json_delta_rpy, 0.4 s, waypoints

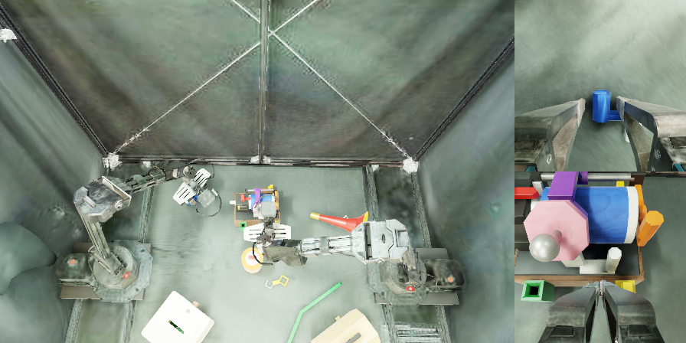R 160 -18 78, 65 3 -76, 5 -100 0, 0. L 273 232 17, -9 -15 -98, -75 66 -3, 33. Camera -229 12 1245, 45 0 -89, 2 -100 1

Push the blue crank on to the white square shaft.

{"right": {"rotation": {"roll": -0.1, "pitch": 0.0, "yaw": 0.0}}, "left": {"position": {"x": -1.3, "y": -0.2, "z": -0.5}, "rotation": {"roll": 0.1, "pitch": 0.1, "yaw": -0.1}, "grip": 0.57}}
